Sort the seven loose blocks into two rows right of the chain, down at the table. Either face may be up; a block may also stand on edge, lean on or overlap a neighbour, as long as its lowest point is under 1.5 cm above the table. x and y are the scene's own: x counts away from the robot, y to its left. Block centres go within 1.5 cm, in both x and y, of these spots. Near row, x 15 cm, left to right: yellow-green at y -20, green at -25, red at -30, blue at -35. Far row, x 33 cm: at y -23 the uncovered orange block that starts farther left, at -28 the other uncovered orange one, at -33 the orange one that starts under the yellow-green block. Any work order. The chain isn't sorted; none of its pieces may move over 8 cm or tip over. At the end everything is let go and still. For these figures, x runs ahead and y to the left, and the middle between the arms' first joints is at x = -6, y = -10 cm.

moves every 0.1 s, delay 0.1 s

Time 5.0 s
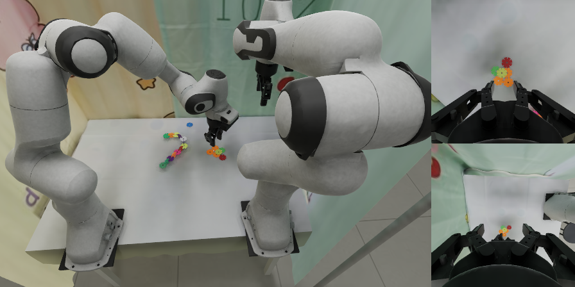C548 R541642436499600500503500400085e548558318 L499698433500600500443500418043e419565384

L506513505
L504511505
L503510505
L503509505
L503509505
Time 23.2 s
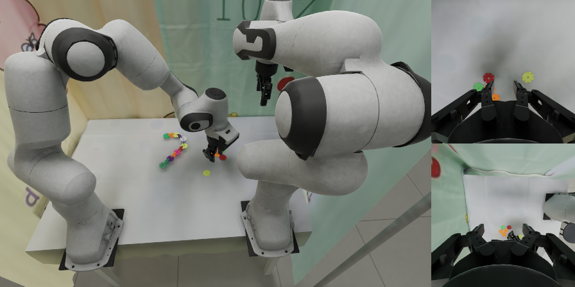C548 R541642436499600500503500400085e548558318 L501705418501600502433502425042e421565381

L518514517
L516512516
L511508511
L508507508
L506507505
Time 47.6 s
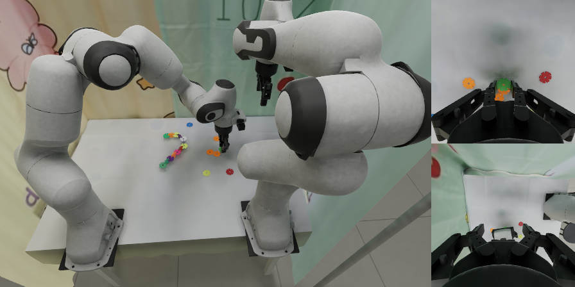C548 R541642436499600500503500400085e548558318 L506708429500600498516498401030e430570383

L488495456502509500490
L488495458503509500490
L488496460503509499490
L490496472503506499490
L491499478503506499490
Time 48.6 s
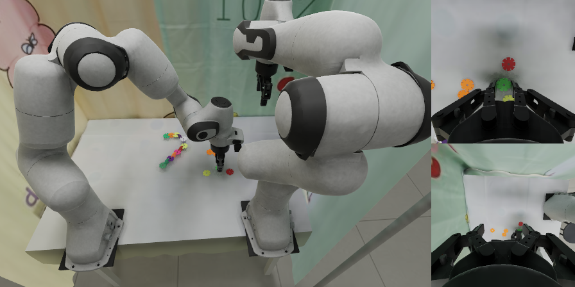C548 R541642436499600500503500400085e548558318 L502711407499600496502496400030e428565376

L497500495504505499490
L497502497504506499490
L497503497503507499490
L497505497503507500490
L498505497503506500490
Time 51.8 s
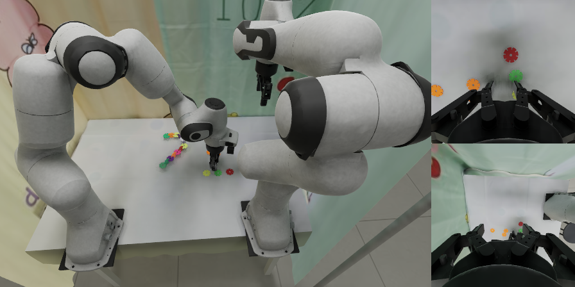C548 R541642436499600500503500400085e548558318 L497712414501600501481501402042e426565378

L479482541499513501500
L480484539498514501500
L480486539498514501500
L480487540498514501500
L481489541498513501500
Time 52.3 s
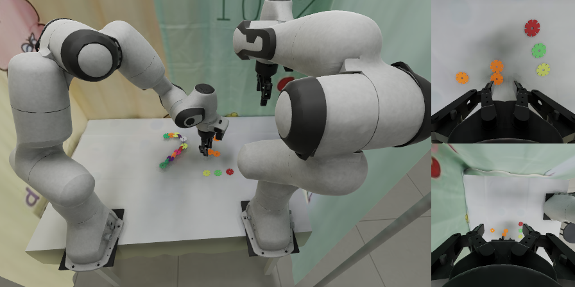C548 R541642436499600500503500400085e548558318 L487708433500600502465502406042e420565383

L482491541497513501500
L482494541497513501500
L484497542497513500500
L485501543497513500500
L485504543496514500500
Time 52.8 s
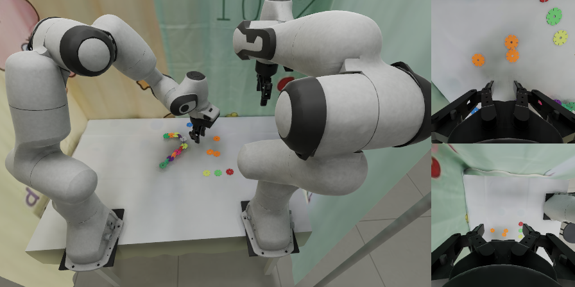C548 R541642436499600500503500400085e548558318 L479705447500600503453502412042e416565386

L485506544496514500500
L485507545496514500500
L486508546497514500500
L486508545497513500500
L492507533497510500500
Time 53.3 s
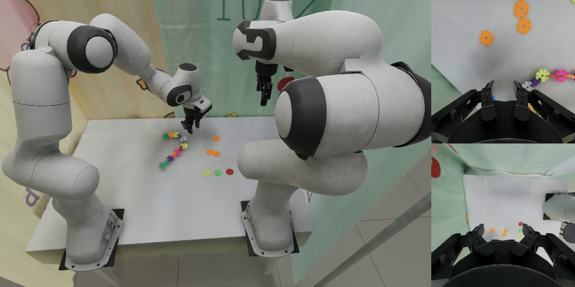C548 R541642436499600500503500400085e548558318 L471706463500600502440502420042e413569393

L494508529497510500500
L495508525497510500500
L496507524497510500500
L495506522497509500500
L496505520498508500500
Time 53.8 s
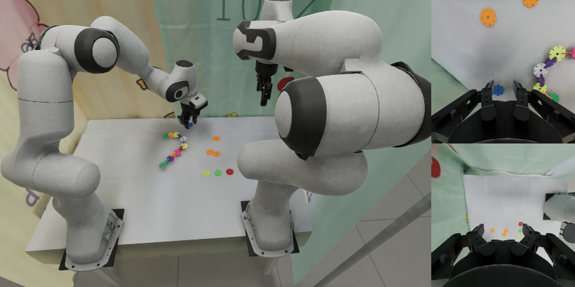C548 R541642436499600500503500400085e548558318 L467710474500600501432501426042e411574399

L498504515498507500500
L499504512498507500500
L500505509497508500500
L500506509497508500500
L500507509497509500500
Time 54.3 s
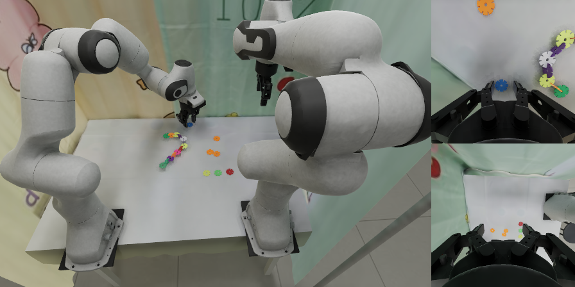C548 R541642436499600500503500400085e548558318 L466711477500600502428501430042e410576402

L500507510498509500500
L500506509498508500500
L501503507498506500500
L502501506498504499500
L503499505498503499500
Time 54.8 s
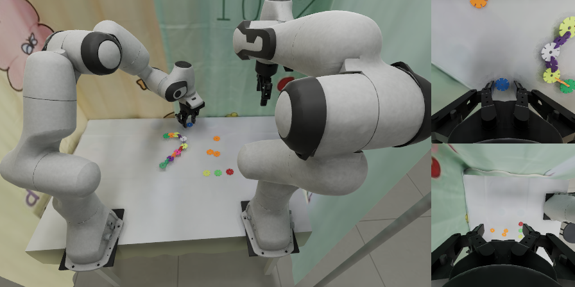C548 R541642436499600500503500400085e548558318 L465714479499600502424500435042e410578404

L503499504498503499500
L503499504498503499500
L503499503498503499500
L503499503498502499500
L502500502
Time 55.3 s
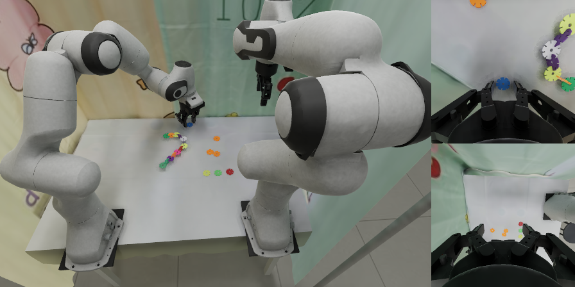C548 R541642436499600500503500400085e548558318 L465713480499600501422500437042e410579404

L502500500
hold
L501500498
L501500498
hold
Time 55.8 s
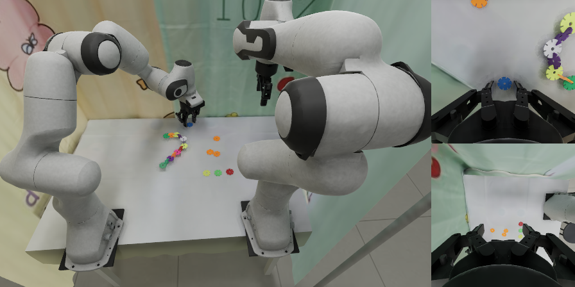C548 R541642436499600500503500400085e548558318 L465714480500600500422500438042e409580405

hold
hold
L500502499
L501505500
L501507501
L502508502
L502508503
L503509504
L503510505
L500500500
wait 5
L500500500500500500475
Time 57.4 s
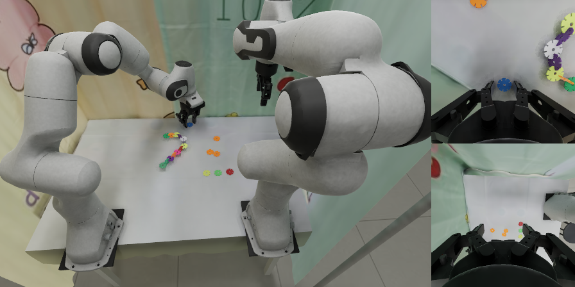C548 R541642436499600500503500400085e548558318 L465715480500600499422500438042e409580405

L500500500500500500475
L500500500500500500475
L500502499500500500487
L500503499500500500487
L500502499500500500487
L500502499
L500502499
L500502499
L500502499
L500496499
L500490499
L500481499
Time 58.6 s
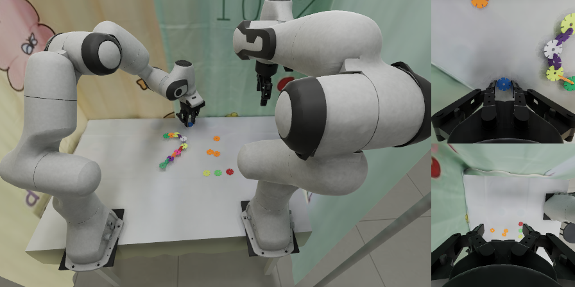C548 R541642436499600500503500400085e548558318 L466714480500600499422500437030e409580405

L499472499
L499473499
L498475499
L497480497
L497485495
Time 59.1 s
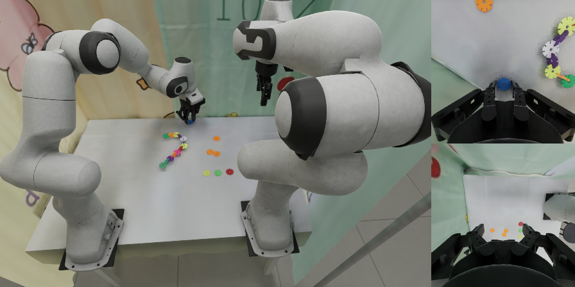C548 R541642436499600500503500400085e548558318 L466710481501600500422501437030e409578404

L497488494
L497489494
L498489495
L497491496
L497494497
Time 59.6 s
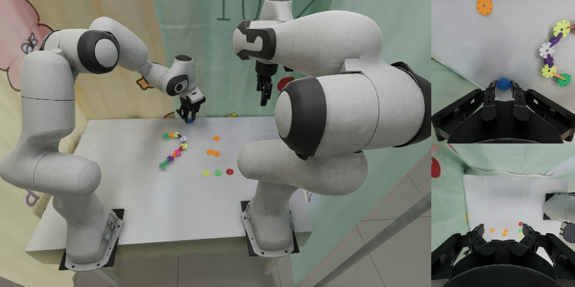C548 R541642436499600500503500400085e548558318 L466708481500600500422500438030e409577403

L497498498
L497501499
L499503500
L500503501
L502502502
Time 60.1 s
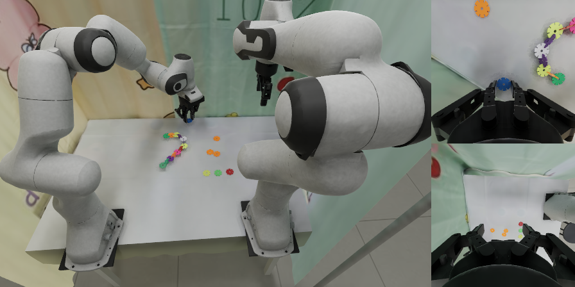C548 R541642436499600500503500400085e548558318 L465707479499600499422499438030e408576402

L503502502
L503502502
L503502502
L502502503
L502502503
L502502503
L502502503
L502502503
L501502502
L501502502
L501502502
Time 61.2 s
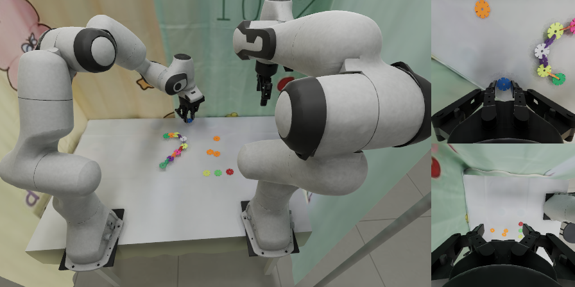C548 R541642436499600500503500400085e548558318 L465707479500600500422500438030e409576402

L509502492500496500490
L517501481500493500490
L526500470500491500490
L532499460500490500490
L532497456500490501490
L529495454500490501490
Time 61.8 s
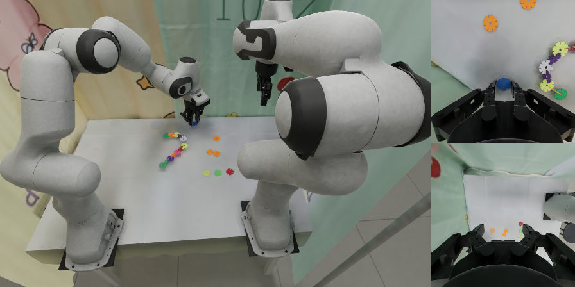C548 R541642436499600500503500400085e548558318 L473708473501600499426500432030e411576401

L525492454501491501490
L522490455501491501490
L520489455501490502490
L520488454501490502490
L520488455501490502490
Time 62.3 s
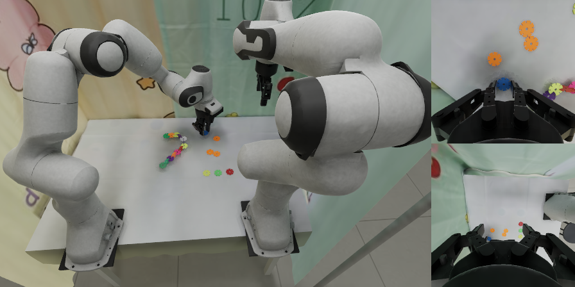C548 R541642436499600500503500400085e548558318 L488709458501600498434499425030e418575396

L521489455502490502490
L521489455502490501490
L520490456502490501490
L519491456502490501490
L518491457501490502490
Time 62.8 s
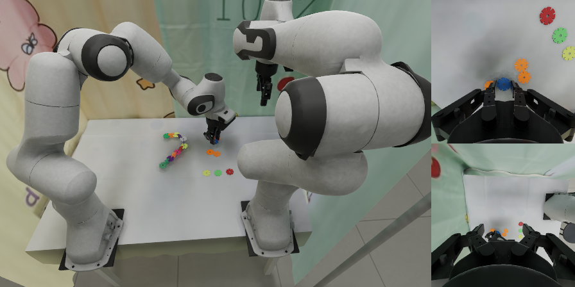C548 R541642436499600500503500400085e548558318 L500709443501600498442500418030e424573391

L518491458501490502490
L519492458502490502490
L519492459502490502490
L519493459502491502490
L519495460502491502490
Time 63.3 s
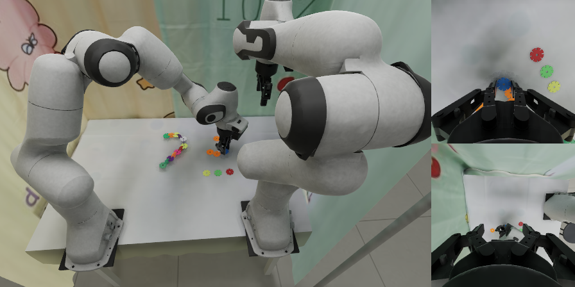C548 R541642436499600500503500400085e548558318 L511709428501600498451499413030e430573387

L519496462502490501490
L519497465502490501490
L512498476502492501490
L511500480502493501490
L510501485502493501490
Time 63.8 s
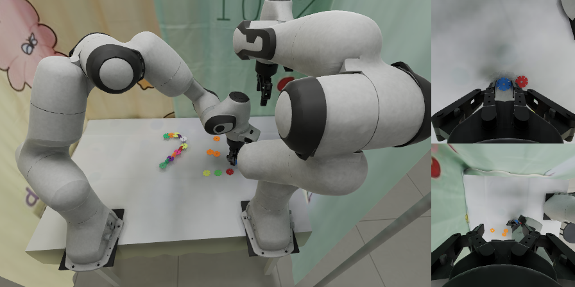C548 R541642436499600500503500400085e548558318 L519710415501600498458499409030e434573382

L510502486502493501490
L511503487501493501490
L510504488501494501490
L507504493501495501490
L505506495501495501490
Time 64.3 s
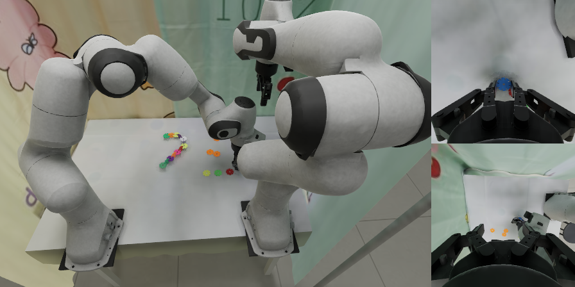C548 R541642436499600500503500400085e548558318 L524710408501600499463499407030e437574380

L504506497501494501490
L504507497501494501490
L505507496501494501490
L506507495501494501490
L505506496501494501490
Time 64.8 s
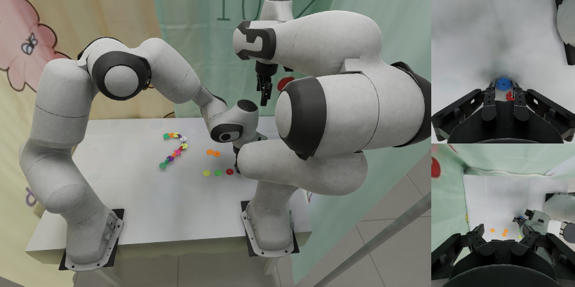C548 R541642436499600500503500400085e548558318 L525712407501600498467499406030e438575380

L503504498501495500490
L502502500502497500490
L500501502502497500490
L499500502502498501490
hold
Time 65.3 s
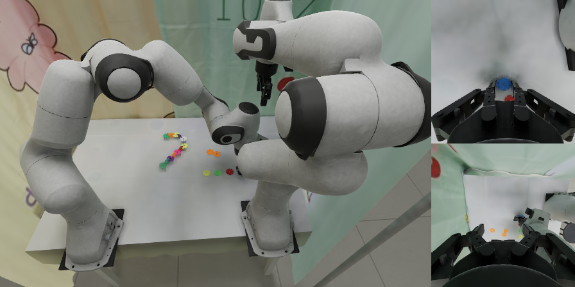C548 R541642436499600500503500400085e548558318 L526713406501600499470499405030e440576380

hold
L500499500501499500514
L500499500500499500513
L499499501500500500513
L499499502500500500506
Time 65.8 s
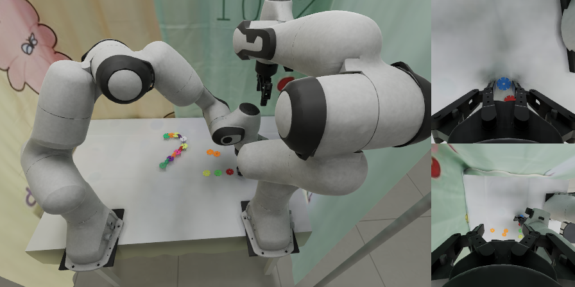C548 R541642436499600500503500400085e548558318 L526714406500600500471500404043e440576379

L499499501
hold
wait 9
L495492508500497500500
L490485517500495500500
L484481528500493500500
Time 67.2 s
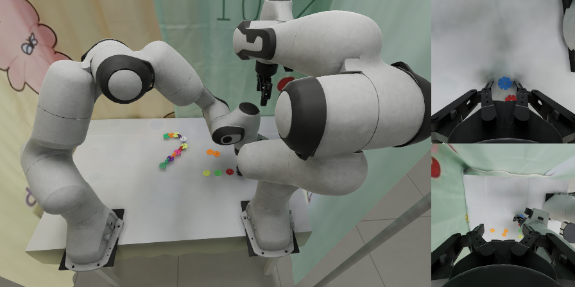C548 R541642436499600500503500400085e548558318 L526713407500600500472500404042e440576379

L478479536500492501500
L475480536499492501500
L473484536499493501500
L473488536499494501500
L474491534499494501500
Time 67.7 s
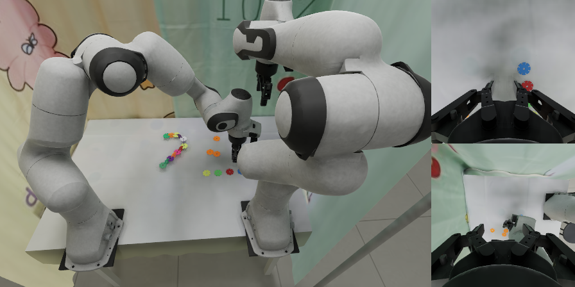C548 R541642436499600500503500400085e548558318 L520708422501600501482501402042e435573382

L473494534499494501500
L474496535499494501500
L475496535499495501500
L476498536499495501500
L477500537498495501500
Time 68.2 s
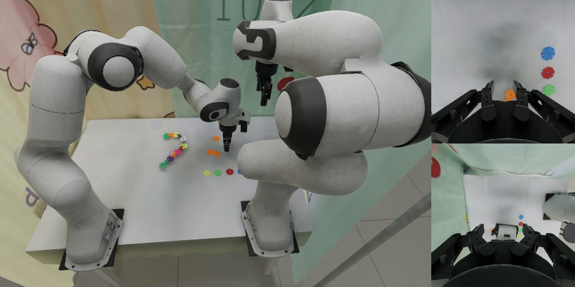C548 R541642436499600500503500400085e548558318 L510707436501600501491501400042e431573385

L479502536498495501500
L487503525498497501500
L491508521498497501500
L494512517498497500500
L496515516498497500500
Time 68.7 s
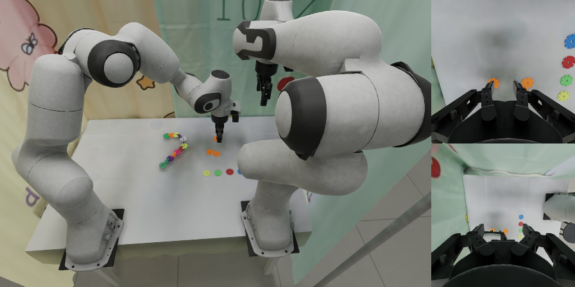C548 R541642436499600500503500400085e548558318 L502706448500600502497502400042e428573388

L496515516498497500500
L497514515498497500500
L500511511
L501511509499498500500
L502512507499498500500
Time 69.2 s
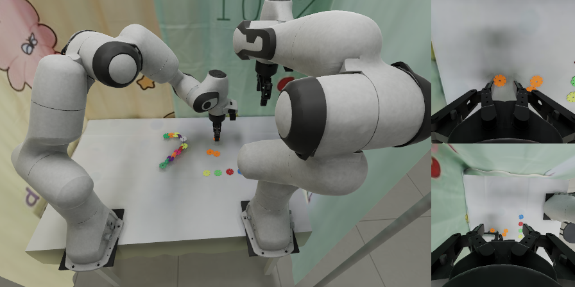C548 R541642436499600500503500400085e548558318 L499709453500600501502501400042e428575391

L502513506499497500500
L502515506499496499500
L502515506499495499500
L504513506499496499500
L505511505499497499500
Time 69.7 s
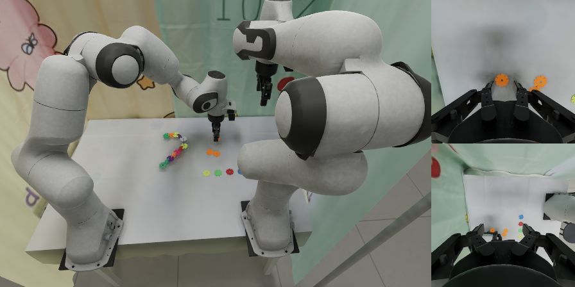C548 R541642436499600500503500400085e548558318 L498711454499600500504500400042e429577392

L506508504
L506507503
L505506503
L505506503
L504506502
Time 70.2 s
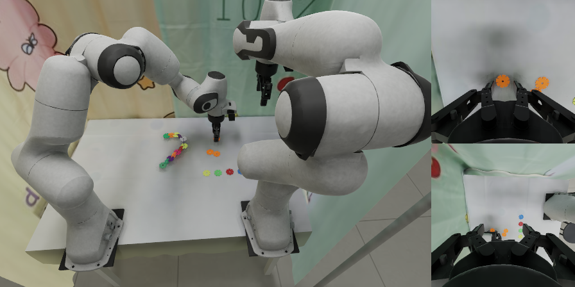C548 R541642436499600500503500400085e548558318 L499712454500600500505500400042e429578393

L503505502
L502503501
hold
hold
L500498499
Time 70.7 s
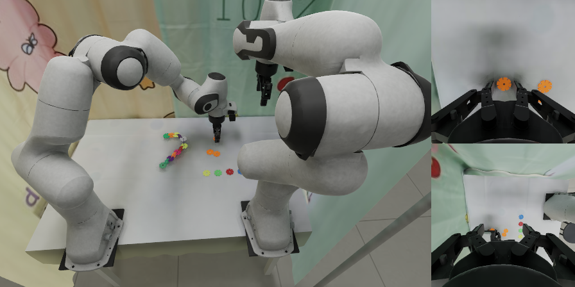C548 R541642436499600500503500400085e548558318 L500714455500600499506499400042e430579394

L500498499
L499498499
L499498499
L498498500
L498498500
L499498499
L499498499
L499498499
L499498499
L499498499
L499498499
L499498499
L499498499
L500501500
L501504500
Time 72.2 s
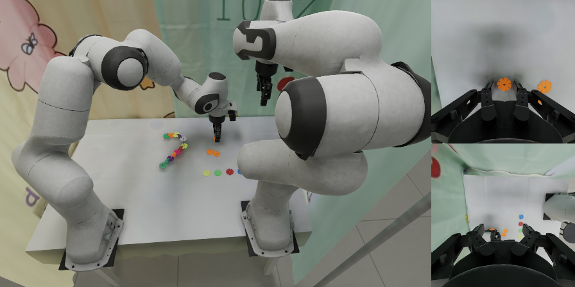C548 R541642436499600500503500400085e548558318 L500714455500600500506500400042e430579394

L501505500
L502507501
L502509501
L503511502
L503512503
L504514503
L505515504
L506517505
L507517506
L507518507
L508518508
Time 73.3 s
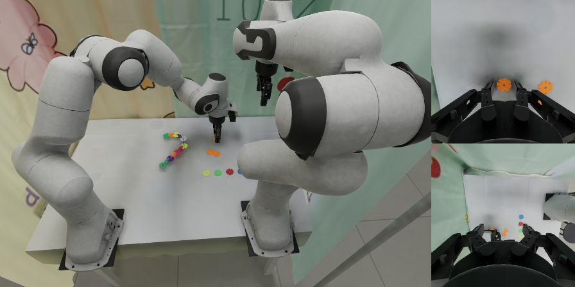C548 R541642436499600500503500400085e548558318 L500714455500600500506500400042e431580394

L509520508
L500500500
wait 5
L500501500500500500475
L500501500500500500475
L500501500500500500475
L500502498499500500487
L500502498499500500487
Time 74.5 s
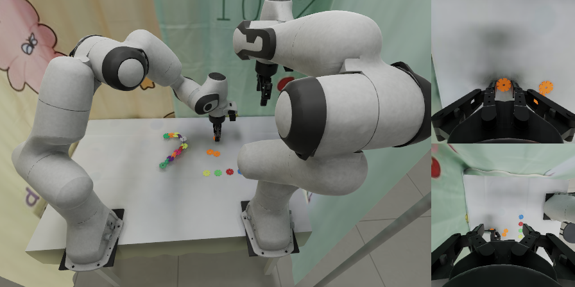C548 R541642436499600500503500400085e548558318 L500714456500600500507500400030e430579394

L500502498499500500487
L500502498
L500502498
L500502498
L500502498
L500496498
L500490498
L500481498
L499472499
L498473500
L497478500
L496486500
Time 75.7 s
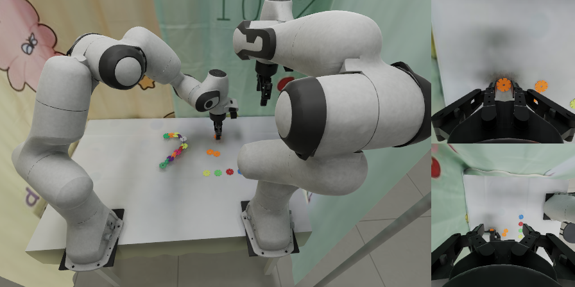C548 R541642436499600500503500400085e548558318 L501710455501600499507499400030e430578392

L496493499
L496496498
L496497498
L497496499
L497495500
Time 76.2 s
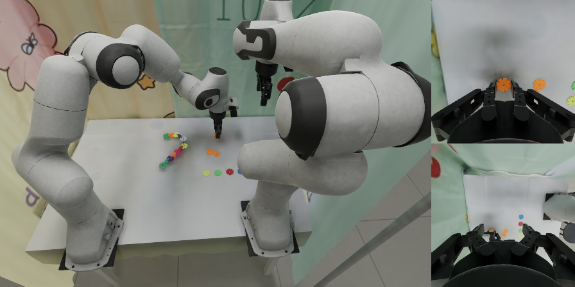C548 R541642436499600500503500400085e548558318 L500708455500600499507499400030e429576392

L498496501
L499497500
hold
hold
hold
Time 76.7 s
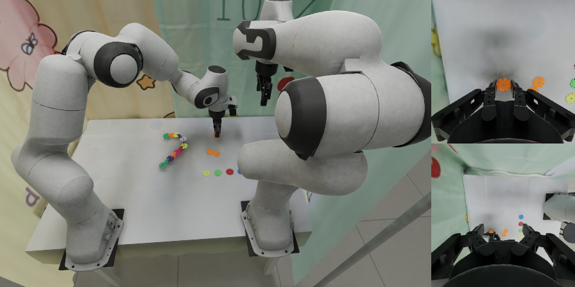C548 R541642436499600500503500400085e548558318 L500707455500600499507499400030e428576391

hold
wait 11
L507500496
L512499490
L512499490
L513503489501500500490
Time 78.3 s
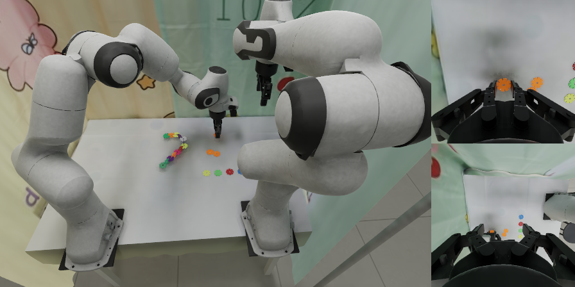C548 R541642436499600500503500400085e548558318 L501707453500600499505499400030e429576391

L512507491
L510509493
L509512495502497500490
L508513496502497500490
L506515499502498500490
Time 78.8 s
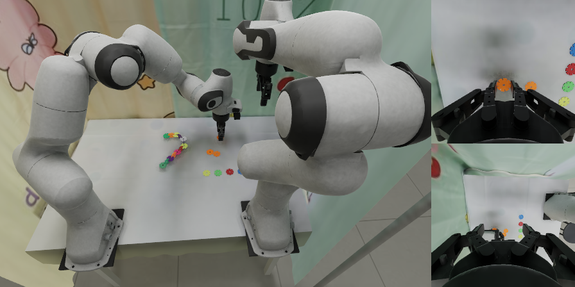C548 R541642436499600500503500400085e548558318 L504707450500600499504499400030e430576390

L504516500
L503517502502498501490
L502516503502498501490
L502513504503498501490
L503510505503498501490
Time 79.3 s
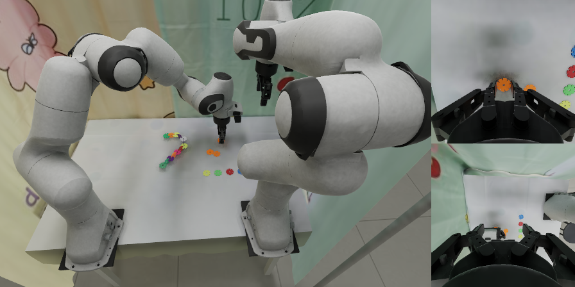C548 R541642436499600500503500400085e548558318 L505711448500600498505498400030e431577390

L503508506503498500490
L503507506503498501490
L503506506503498501490
L502506505
L502505504502500501514
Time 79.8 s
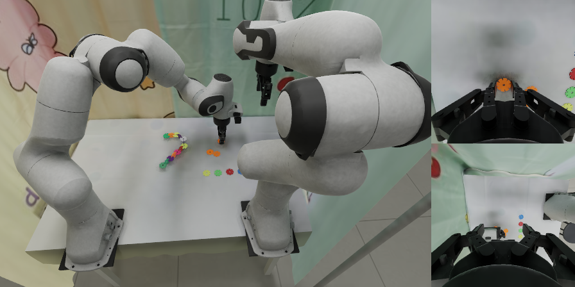C548 R541642436499600500503500400085e548558318 L505712449500600499506499400030e432578391

L502503503501500500513
L502501503501500500513
L501500503500500500506
L500499502
hold
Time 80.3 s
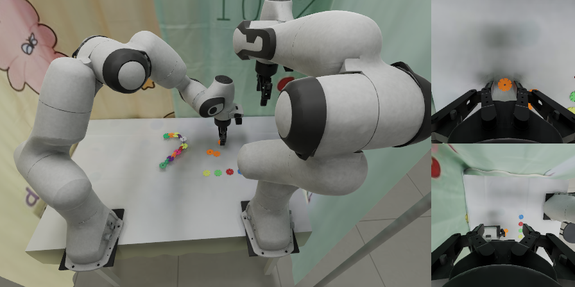C548 R541642436499600500503500400085e548558318 L506713450500600501506501400043e433579391

L499499499
L498499498
L498499498
L498499498
L498499498
L498499498
L498499499
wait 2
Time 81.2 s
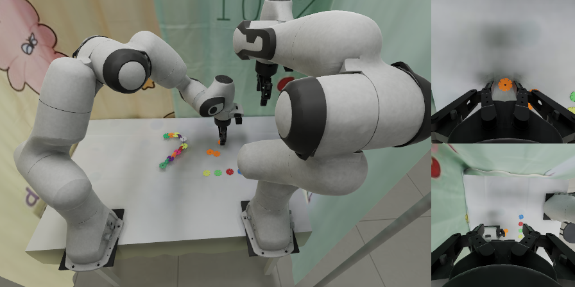C548 R541642436499600500503500400085e548558318 L506713450500600501507501400042e433579391

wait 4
L501499498
L496489493
L491480488
L481477478
L471477468
L466480463
L467489464
L472497469
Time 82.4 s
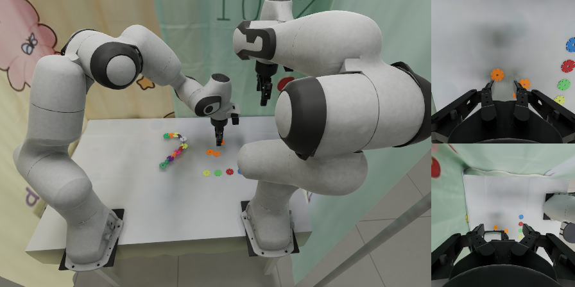C548 R541642436499600500503500400085e548558318 L500708443498600500505500400042e429573387

L477503474
L482506479501498497500
L486506484501498497500
L491502489501498498500
L493501493501498498500
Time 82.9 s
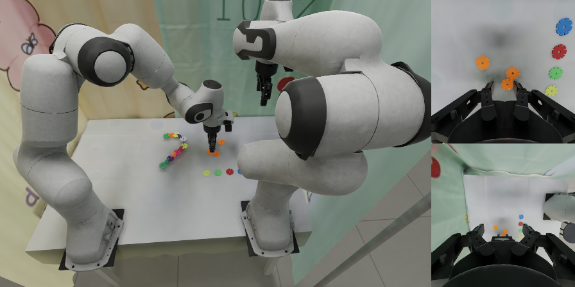C548 R541642436499600500503500400085e548558318 L493710436498600499504500400042e426569384

L496501495501497498500
L496503496501497498500
L496505496501497498500
L496507496501497498500
L497506497501497498500
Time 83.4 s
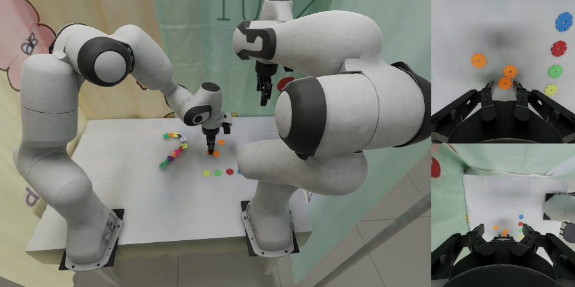C548 R541642436499600500503500400085e548558318 L492712434499600499504499400042e426569384

L498505498501497498500
L498504499501497498500
L499503500501497498500
L499503500501497498500
L499502500501497498500
